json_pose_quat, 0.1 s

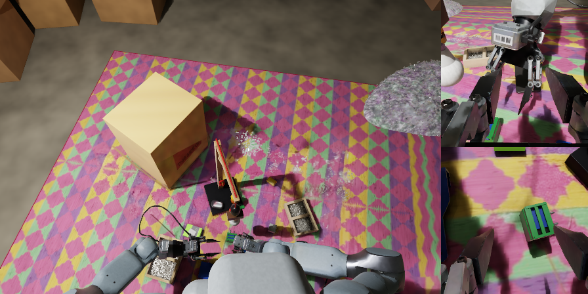R 278 1 107, 28 47 -84, 93 -36 11, 62. L 242 75 238, 4 -97 -23, -100 -3 -2, 43. Camera 42 43 1476, 48 0 -88, -3 -100 -2
{"right": {"position": [0.278, 0.001, 0.107], "rotation": [0.114, -0.782, -0.554, -0.263], "gripper": 0.062}, "left": {"position": [0.242, 0.075, 0.238], "rotation": [0.427, 0.560, -0.549, 0.451], "gripper": 0.043}}

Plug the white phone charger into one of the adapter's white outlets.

{"right": {"position": [0.294, -0.032, 0.114], "rotation": [0.109, -0.786, -0.565, -0.225], "gripper": 0.063}, "left": {"position": [0.245, 0.055, 0.247], "rotation": [0.450, 0.545, -0.521, 0.478]}}
